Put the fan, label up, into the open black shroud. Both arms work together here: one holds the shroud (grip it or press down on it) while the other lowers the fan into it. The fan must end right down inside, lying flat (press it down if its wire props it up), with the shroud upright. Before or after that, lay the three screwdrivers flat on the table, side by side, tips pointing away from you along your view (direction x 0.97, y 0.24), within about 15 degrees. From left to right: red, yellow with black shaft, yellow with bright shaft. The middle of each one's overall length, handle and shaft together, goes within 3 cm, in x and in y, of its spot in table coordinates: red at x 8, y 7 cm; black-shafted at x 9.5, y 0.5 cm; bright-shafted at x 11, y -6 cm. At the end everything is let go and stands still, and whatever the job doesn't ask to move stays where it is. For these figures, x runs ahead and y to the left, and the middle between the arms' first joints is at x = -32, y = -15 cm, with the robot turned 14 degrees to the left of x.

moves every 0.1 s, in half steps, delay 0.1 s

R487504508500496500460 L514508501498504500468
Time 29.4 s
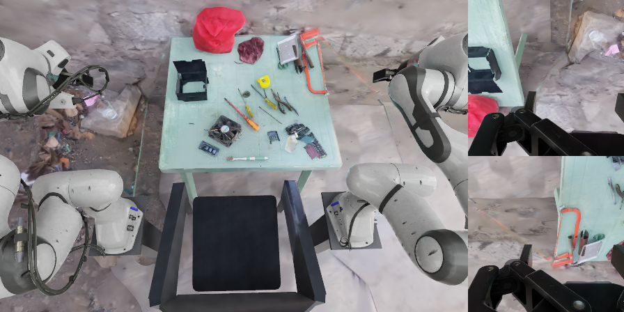C564 R633687410498588548400497500089e620645260 L368686407500588548400499501089e383643257

R472510515500494500460 L531516503496508503468
R448518530502488502460 L558528504494514503470
R429524543502484502460 L578538506493520505480
R427524546502484502460 L582538505492520503490
R423526548502482502460 L587540509492520503500
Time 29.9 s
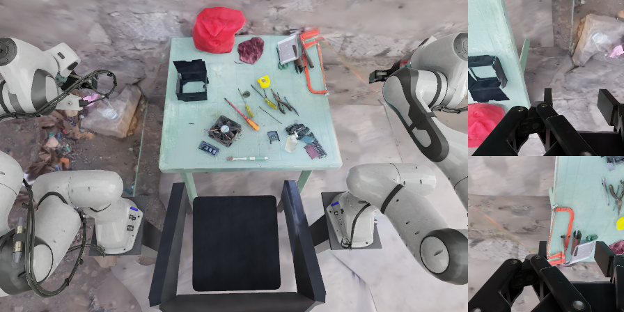C564 R626689413495587549400498494053e623644262 L374690407500589545400496508056e381642258

R422528553503482504460 L591540510494522503500
R417528556503482504461 L596544511492522503500
R433524545503484504470 L577534510494518501500
R431524545502484502479 L579536510494516501500
R429524547502482502489 L581536512494518501500
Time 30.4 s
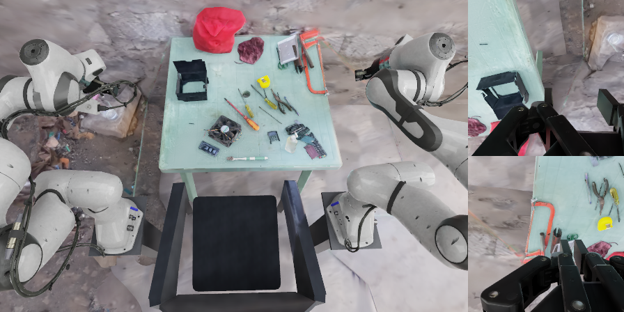C564 R613694420489586549401496484007e628637269 L388698408503592540402494521056e377639262

R420526553502480502500 L594542512494520501500
R435520544502484502500 L577534510494516501500
R432522549502482502500 L579536510494516501500
R430520551502482502500 L583538509494518501500
R419520557502478502500 L594540512492520501500
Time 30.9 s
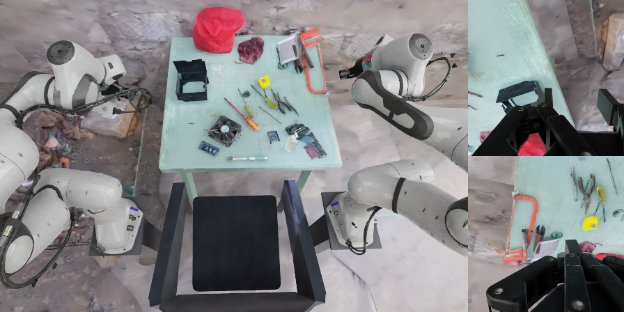C564 R601699426483585549403496474000e631630279 L401705409504593536406492533056e375633269

R434514551502482502500 L579532510494516501500
R430516553502482502500 L581532512492516501500
R429516558502482502500 L586530513492516501500
R420520561504480501500 L596534513490520502500
R435516554502482502500 L582528514492516501500
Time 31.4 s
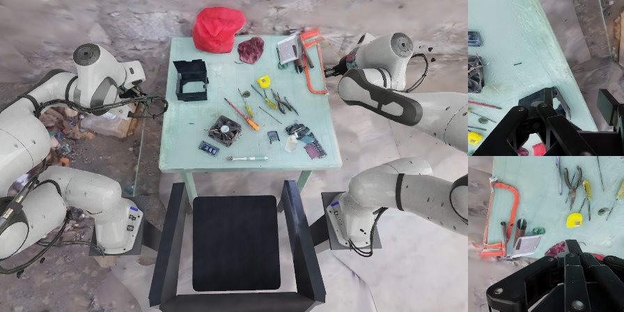C564 R589703433477584549407495464000e632624291 L414712409505595531411491544056e374628278

R433518557502482502500 L586530515492516501500
R429520559502480502500 L588532515492518501500
R422520563504480501500 L598536515490520502500
R435518556502482502500 L583530511492516499500
R433520559502482502500 L586532513492518499500
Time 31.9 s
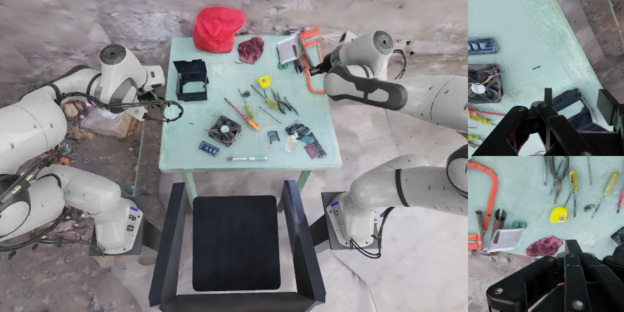C564 R576707439471583547411495454000e630620305 L427719410505597525417490554056e377622290

R432520561504482501500 L590534514490518502500
R422522565504480501500 L598538513490522502500
R435518556504484501500 L584530513492518501500
R433520559504484501500 L586534515492520501500
R430520563504482501500 L588536515490522502500
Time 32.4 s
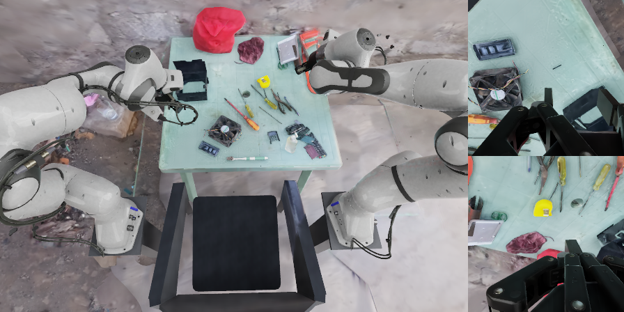C564 R564712446466583544416495445000e626617319 L441725411505598520423491563056e382618303

R423522567506480501500 L596538515490524502500
R436516560506484499500 L582530514492520501500
R434520563506484499500 L584534515492520503500
R430522563506482499500 L586536515492522503500
R421522567506480501500 L594540515493524505500
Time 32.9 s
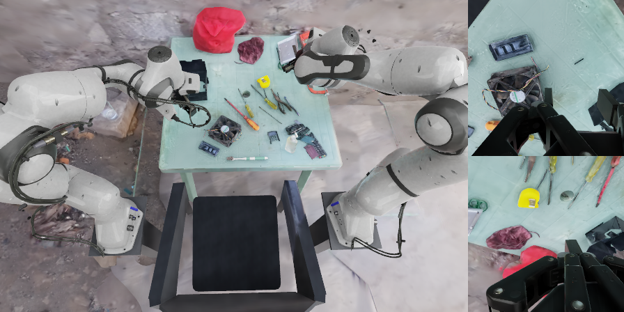C564 R552716452460582541422494437000e619617331 L454732411505599513431494572056e388617316

R436518560506484499500 L578532516494520503500
R432520561506484499500 L580536518493522505500
R426522562506482499500 L584536517493522505500
R418524564506480501500 L592540516493526505500
R431518555504482501500 L577532512493520505500
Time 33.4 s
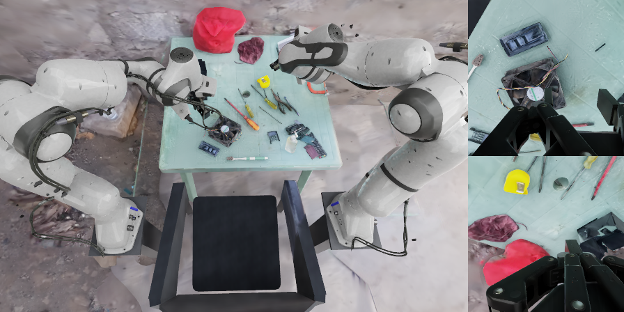C564 R540720460456581540429496430000e609620340 L468739413504600509440495580056e394619329

R427520556504482501500 L571532512493520505500
R421522557504480501500 L567530512491518506500
R411522561504478501500 L571528512491520508500
R428518554502482502500 L559520510493516505500
R427522558502482502500 L552520509495516505500
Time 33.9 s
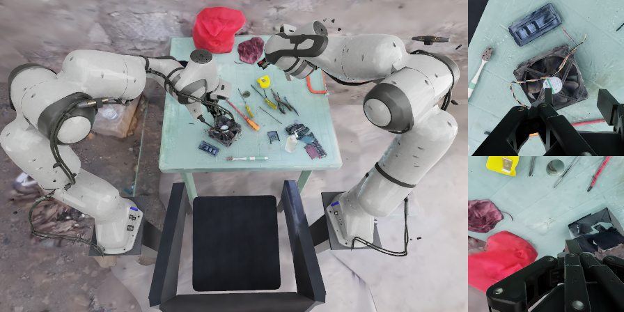C564 R527725467452580536437497423000e598624349 L480745414503600504449498586056e401622341

R424522561503480504500 L546518508495514505500
R416522564505478503500 L546516508495514505500
R431518557505482503500 L538510505495512505500
R427520558505482503500 L532508506497510505500
R421522559503480506500 L525506506497510505500
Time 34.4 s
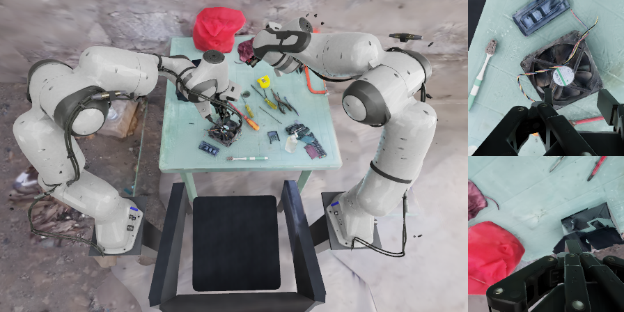C564 R515729474449580532445498417000e590631357 L487749415502600501454500589056e406626347

R412522563503478506500 L523504504499510504500
R431516555503482506500 L517500503499508504500
R431518557505484505500 L513498502499506504500
R435516554505484505500 L507496503498506502500
R434514551503482506500 L504494501
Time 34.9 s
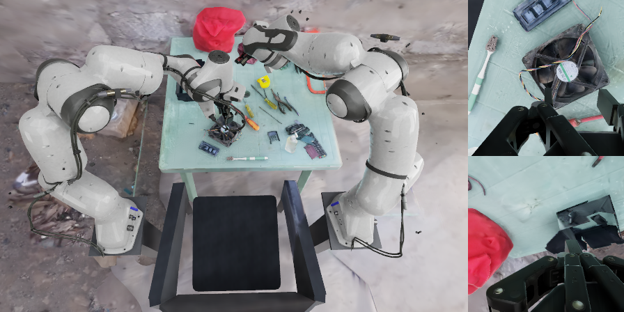C564 R504734480445579528453499412000e584639365 L490751415501600500456500590056e408628350

R445510544503486506500 L504494501
R451508541503486504500 L502494502
R458506538503488504500 L502494502
R461502533503488504500
R467502530502490502500
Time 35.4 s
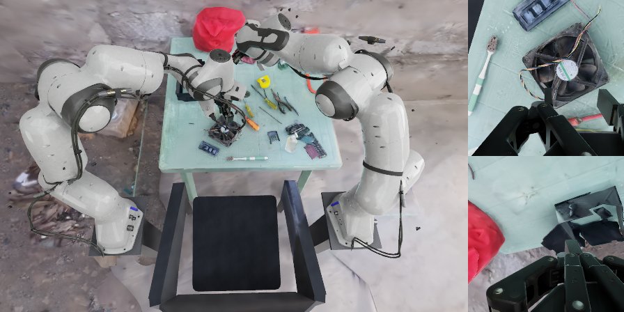C564 R495736485442578525459499409000e580646371 L491750415500600500458500591056e408628350

R472502527502490502500
R478500524502490502500
R480500522502492502500
R482500522502492502500
R480500522502490500500
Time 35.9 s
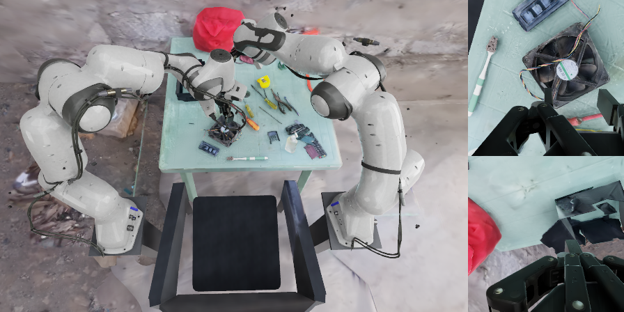C564 R492738487441577524461499408000e579650373 L491750415500600500458500591056e408628351

R483498519502492500500
R489498516502492500500
R492496514
R494496511
R496494511
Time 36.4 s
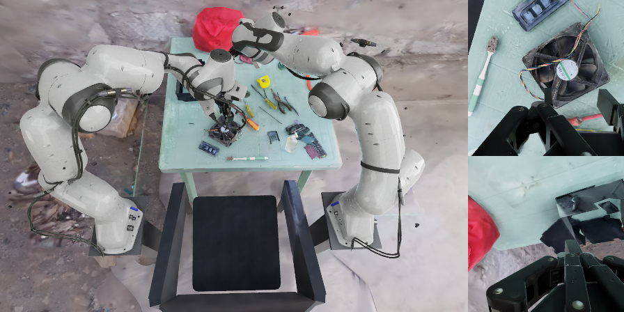C564 R490738489441577523463499407000e578652375 L491750415500600500458500591056e408628351

R496494511
R498496511
R497498507
R496500503
hold
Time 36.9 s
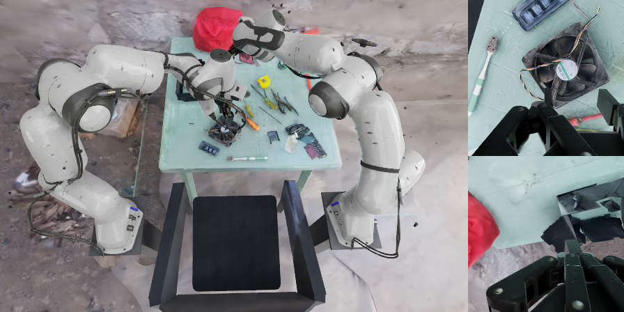C564 R490737490440577522464500407000e578653376 L491750415500600500458500591056e408628351

hold
hold
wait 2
L500518500
L500534502
L498564502
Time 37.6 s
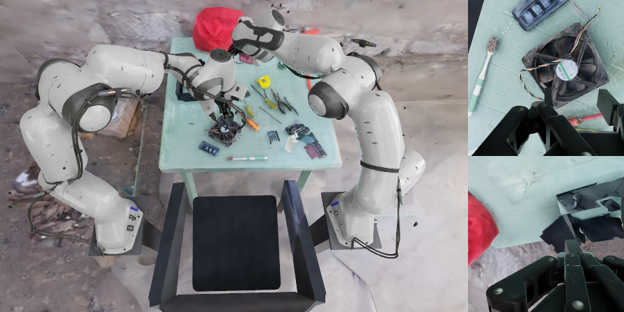C564 R489738490440577522465500406000e578653376 L490751415500600500459500591056e408629351

L501588506
L501588506
L499588506
L501578506
L501568504504496499500
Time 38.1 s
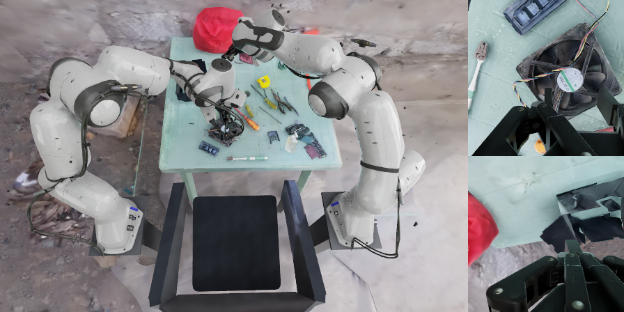C564 R489738490440577522465500406000e578653376 L490763416500600498460501592056e411633357

L501548504504496499500
L502540502504494499500
L502534502504494499500
L502532502504494499500
L502532502504496499500
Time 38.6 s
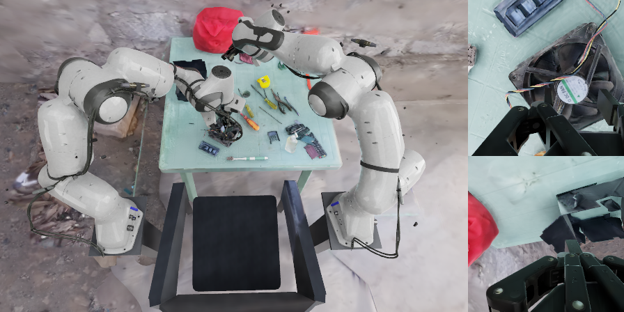C564 R489738490440577522465500406000e578653376 L490771416500600498460502592056e413636361

L502528502504496499500
L502526502504496501500
L502526502504494501500
L505526503504494499500
L505524503504494499500
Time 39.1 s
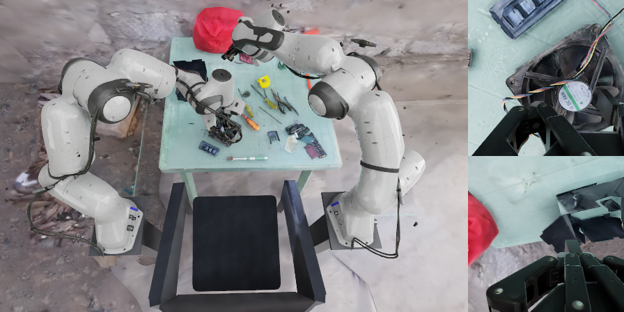C564 R489738490440577522465500406000e578653376 L490775416499600498460501592056e414638362

L505518505504496499500
L503514506504496499500
L505510505504496499500
L505508505504496499500
L505508505504496499500
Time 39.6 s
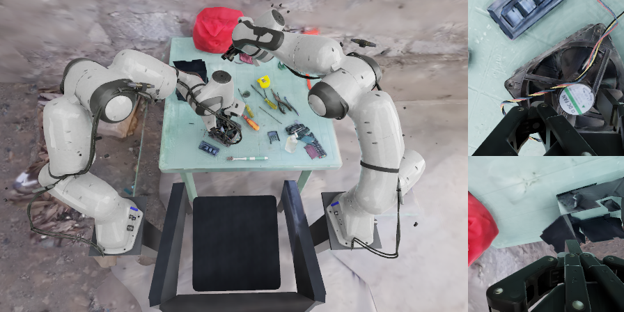C564 R489738490440577522465500406000e578653376 L490777416500600498460502592056e415639363

L503508504
L502506502
hold
hold
hold
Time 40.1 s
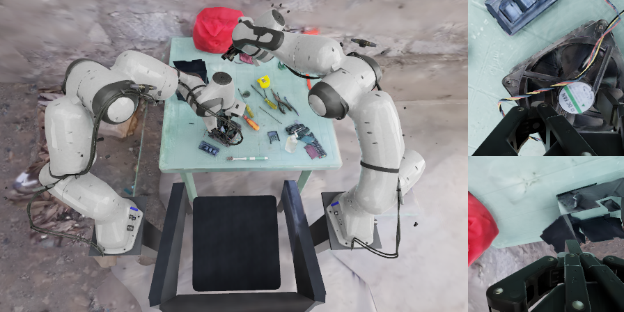C564 R489737490440577522465500406000e578653376 L490777416500600500459500591056e416639362

hold
L498500498500500500460
L498500498500500500460
L497502496500500500460
L497504492498500500460
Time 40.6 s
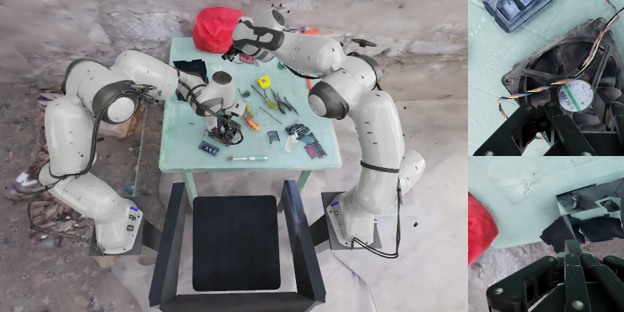C564 R489737490440577522465500406000e578653376 L491777417500600501458500591044e416639362

L497504492498500500460
L497504492498500500460
L497504492
L497504492
L497504492
L497504492
L497488492
L497474492
L493444497
L491416504
L489410504
L479398516498494500490
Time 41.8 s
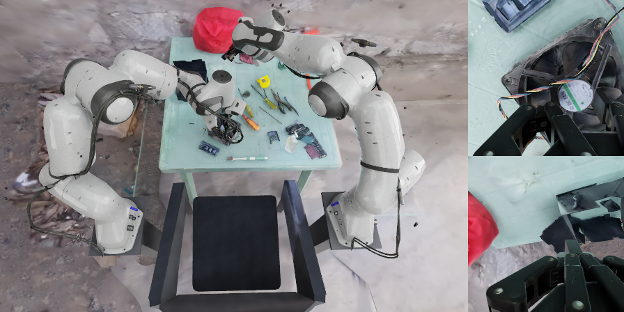C564 R489737490440577522465500406000e578653376 L490774418500600501458499591044e415638361

L466396526498490500490
L461402531496490499490
L453414543496484499490
L448424552496482499490
L445434557496480499490
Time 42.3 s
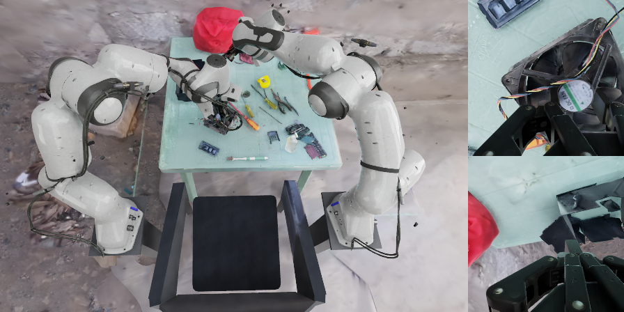C564 R489737490440577522465500406000e578653376 L485762425499600502450498587044e410633358

L442444563494478499490
L441452566494476499490
L443456565495476497490
L445458567495476497490
L447462566495476497490
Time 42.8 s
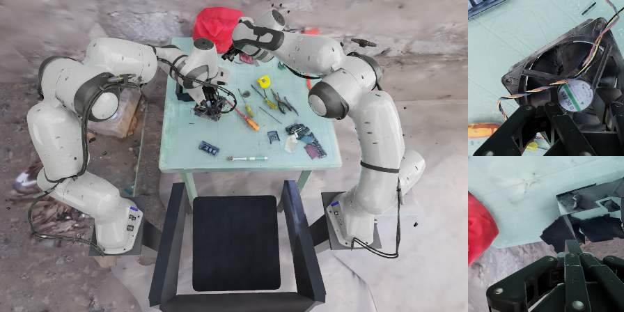C564 R489737490440577522465500406000e578653376 L473756439499600502438497579044e406632359

L447462566495476497490
L450466570495474497490
L452468572493474497490
L454470571493474497490
R492508503500504502500 L454470573493476497490
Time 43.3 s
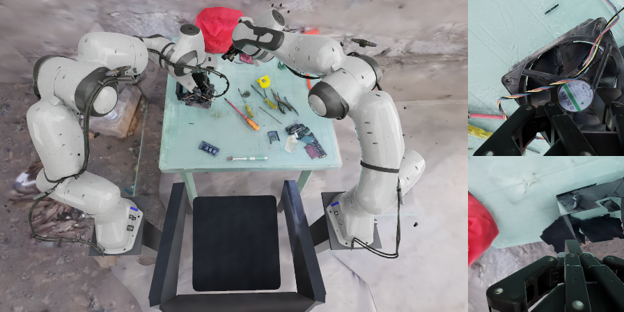C564 R489737490440577522465500406000e578653376 L461753453498600503427497568044e403633362

R485516505503506504500 L455472575495478495490
R477522506503508506500 L457472575495480495490
R455540510504512509500 L457474575495478495490
R438556515506516513500 L457476575495478495490
R438558519506514513500 L467478563495480495490
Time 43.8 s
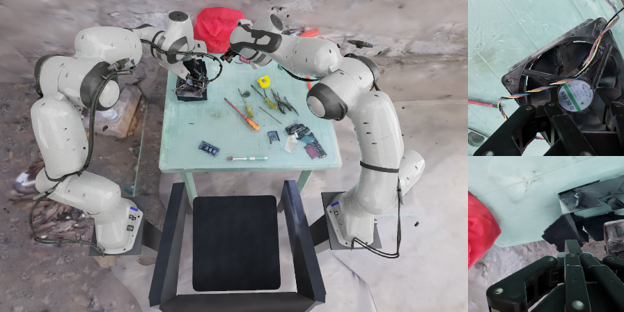C564 R487740490440575526460500408000e577655376 L450750467498600503419496558044e401637367

R429564525507516515500 L473484554493480495490
R423562534509516517500 L480490546493480495490
R431550537509514517500 L490490534495482495490
R431548537509514517500 L496500525495486493490
R434544538509512517500 L501506516495490493490
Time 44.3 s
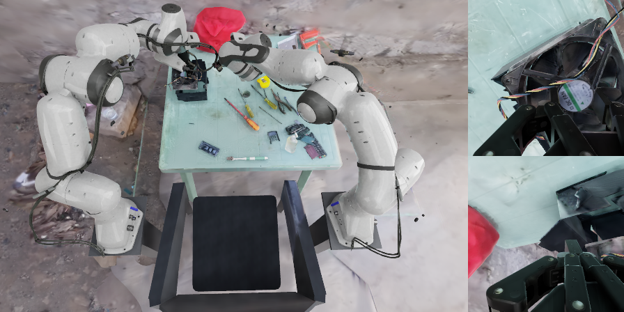C564 R477751490438570535451500413000e571664378 L443751476497600502412496548044e401641373

R438534538508510513500 L504510509495494493490
R442526537506506511500 L505510505495496495490
R451522533504504509500 L509502504497498494490
R461518531503504508500 L511492504499498494490
R473520529503502506500 L511484506499498494490
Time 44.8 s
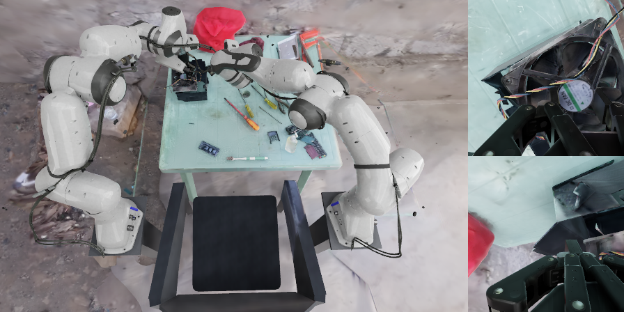C564 R468757492437566539447500415000e567675379 L442756477497600500411497546044e401644375

R482522526 L511480506499498494490
R486524523 L511480506499498494490
R489526520 L509480504499498494490
R491526520 L509484503499500494490
R491526518 L504488499
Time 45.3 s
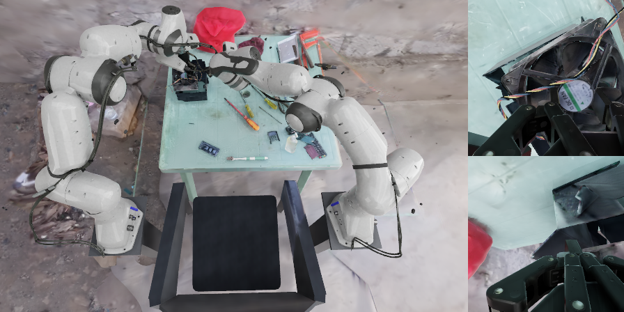C564 R466761493436566540447499415000e565680380 L443755478498600501411498545044e401644375

R491518518 L501492496
R491516516 L499496492
R490516514 L497496492
R490514512 L499498494
R490514510 L499496494
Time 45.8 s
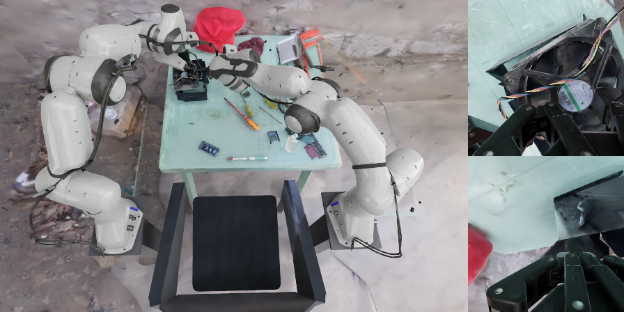C564 R467764493437566540446500416000e565683381 L443754479500600500411499545044e401644375

R491516508 L499496496
R492512510 L499496496
R494512509 L499498496
R494512511
R496512511
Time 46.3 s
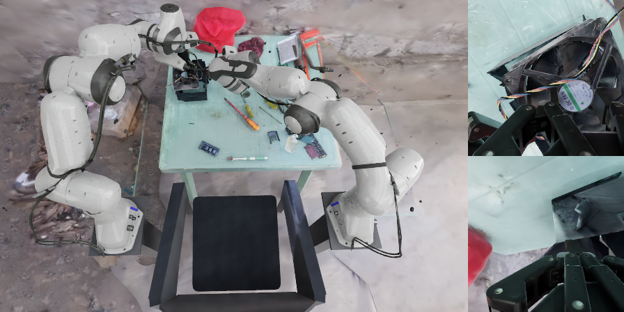C564 R466765493437566541445500416000e565683380 L443754478500600500411500545044e401644375

R496512511
R496512511
R496512511
R498512511
R501512506
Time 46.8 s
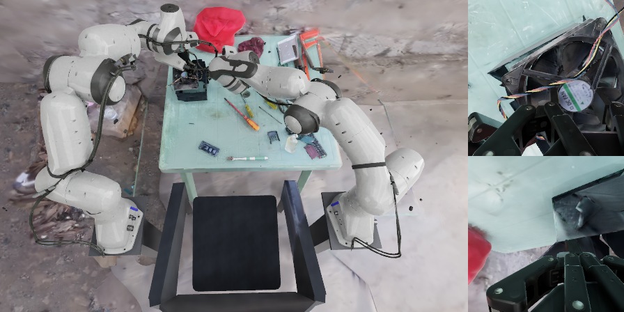C564 R465765494436565541446500416000e565685381 L443754478500600500411500546044e401644375

R501512504
R502512502
R504512499
R504512497
R504512497
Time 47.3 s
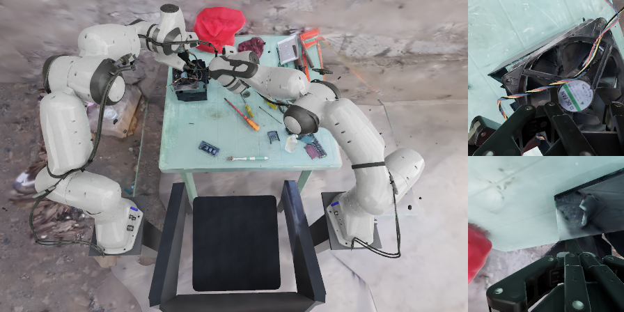C564 R465765495435564542446500416000e565686381 L443754478500600500411500546044e401643375

R504512497
R504512497 L509500504
R504512497 L517500505
R504512497 L525500506
R504512497 L534502508
R504512497 L528506509
R506512497 L523510512
R506512497 L515516514
R506512497 L511522516
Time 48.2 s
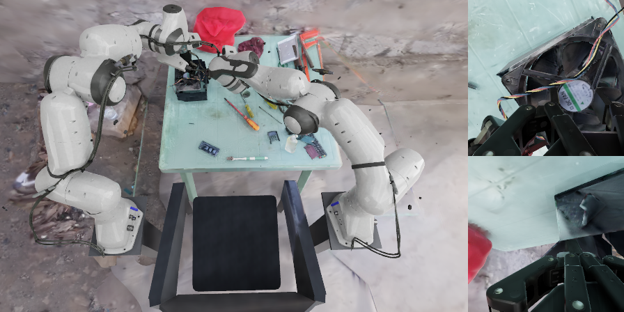C564 R465765495435564542446500416000e565686381 L446753477500600500412500547044e401643375

R506512497 L511524516
R506512497 L511528518
R506512497 L512528520
R506512497 L512526520
R506512497 L512522520
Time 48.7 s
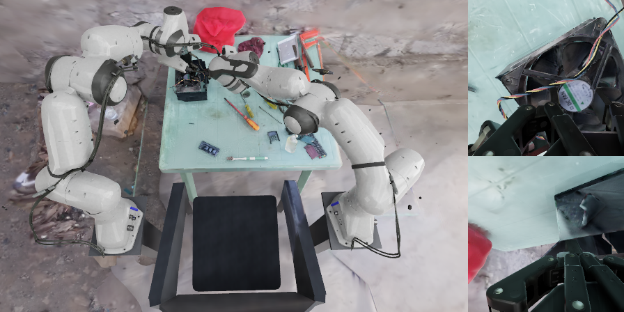C564 R465765495435564542446500416000e565686382 L446756476500600499412500547044e402644375

R506512497 L512516520
R506512497 L510514521
R506512497 L510512521
R506512497 L509510519
R506512497 L507508515
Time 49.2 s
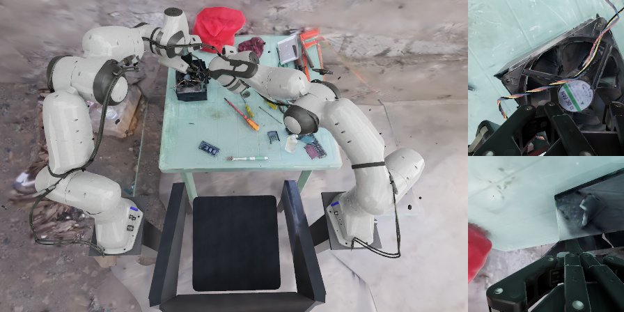C564 R465765495435564542446500416000e565686382 L447757477500600499411501546044e402645376

R506512497 L504506509
R506512497 L499504506
R506512497 L494502503
R506512497 L494498501
R506512497 L494496499
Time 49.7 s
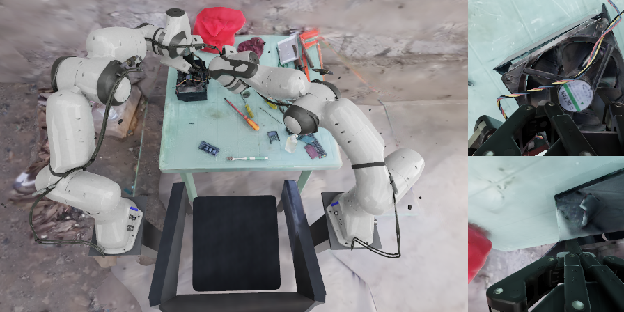C564 R465765495435564542446500416000e565686382 L448759479501600500411500545044e403647378

R506512497 L495496497
R506512497 L497496496
R506512497 L497496496
R506512497 L497496496
R506512497 L497496496
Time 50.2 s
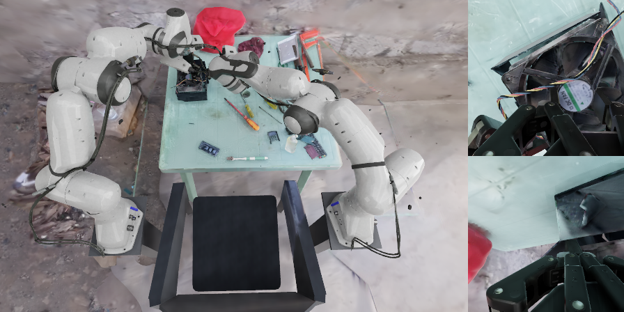C564 R465765495435564542446500416000e565686382 L447759479500600500411500545044e403647378

R506512497 L497496496
R506512497 L497496494
R506512497 L499496494
R506512497 L499496494
R506512497 L499498494
R506512497 L497498494
R506512497 L497500494
R506512497 L497500494
R506512497 L499502494
R506512497 L499500496
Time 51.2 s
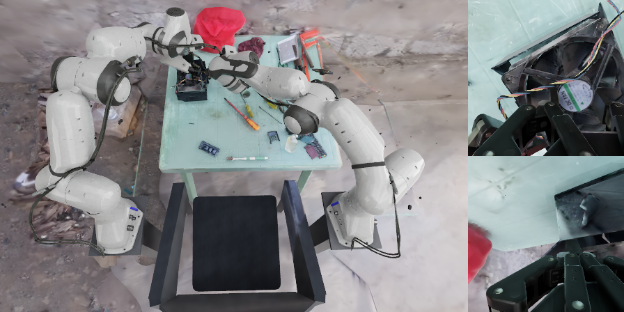C564 R465765495435564542446500416000e565686382 L447758479500600500411500545044e403647378

R506512497 L499500496
R506512497
R506512497
R506512497
R506512497
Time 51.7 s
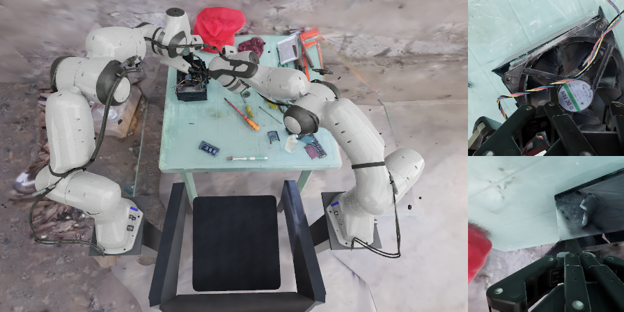C564 R465765495435564542446500416000e565686382 L447758479500600500411500545044e403647377

R506512497
R506512497 L501502508
R506512497 L501504514500502500490
R506512497 L501504514
R506512497 L501508514
R506512497 L501510514
R506512497 L502516514
R506512497 L502522514
R506512497 L502526514
R506512497 L502530514
R506512497 L504534513
R506512497 L504536513
R506512497 L504542513
R506512497 L504546511
R506512497 L506550511
R506512497 L505552507
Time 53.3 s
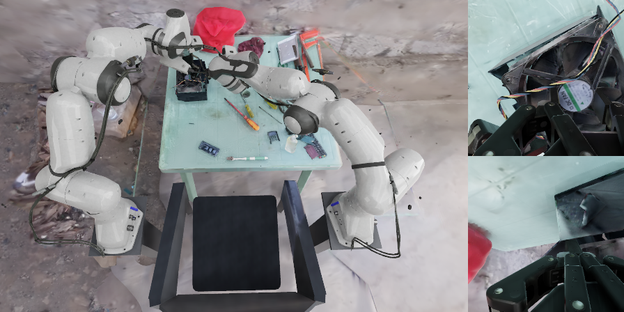C564 R465765495435564542446500416000e565686382 L446760479499600500411499545044e403647378

R506512497 L507550507
R506512497 L507542507
R506512497 L508536511
R506512497 L508532511
R506512497 L506530513
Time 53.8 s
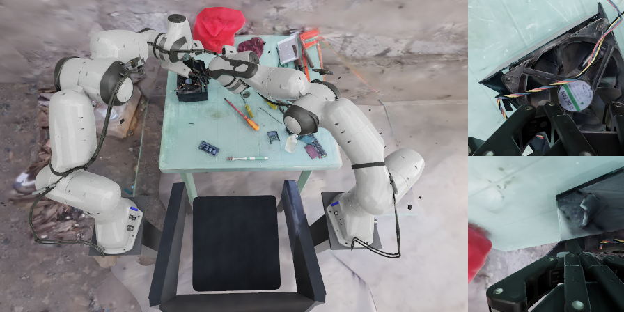C564 R465765495435564542446500416000e565687382 L446765478499600499411499546044e403649379

R505512495 L506532513
R505512495 L506534513
R505512495 L506532513
R505512495 L507532515
R505512495 L507534515
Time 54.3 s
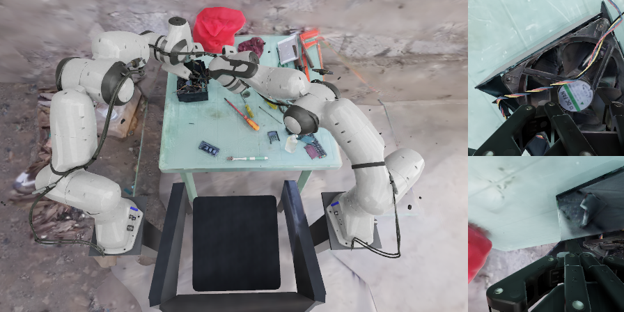C564 R465765495435564542446500416000e565687382 L446768478499600499411500546044e404651380

R505512495 L507532515
R505512495 L507532515
R505512495 L505534515
R505512495 L505532515
R505512495 L505532515
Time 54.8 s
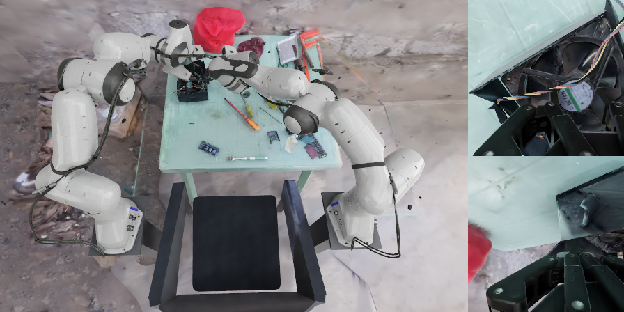C564 R465765495435564542446500416000e565687382 L447771478499600498411500546044e404652381

R505512495 L507534515
R505512495 L507532515
R505512495 L507532515
R505512495 L507534515
R505512495 L507532515
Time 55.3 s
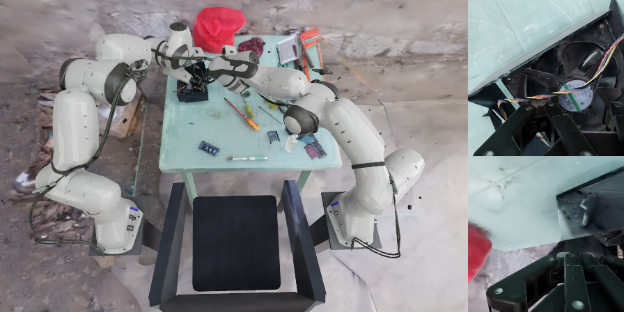C564 R465765495435564542446500416000e565687382 L446774478499600498411500546044e404653382

R505512495 L507528515
R505512495 L507522517
R505512495 L507518517
R505512495 L507516517
R505512495 L507514515
